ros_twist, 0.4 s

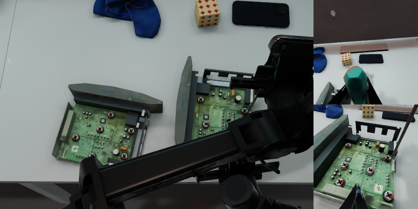R 235 -142 56, 89 13 -44, 14 -99 -1, 0. L 338 -207 270, 95 -10 -31, -11 -99 0, 20. Camera 11 -2 847, 38 2 -93, 0 -100 -2

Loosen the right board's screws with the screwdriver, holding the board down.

right_twist: {linear: {x: -0.001, y: 0.000, z: 0.002}, angular: {x: 0.01, y: 0.00, z: 0.01}}
right_gripper: {position: 0.000}
left_twist: {linear: {x: 0.000, y: 0.000, z: -0.003}, angular: {x: 0.01, y: 0.00, z: 0.00}}
left_gripper: {position: 0.000}
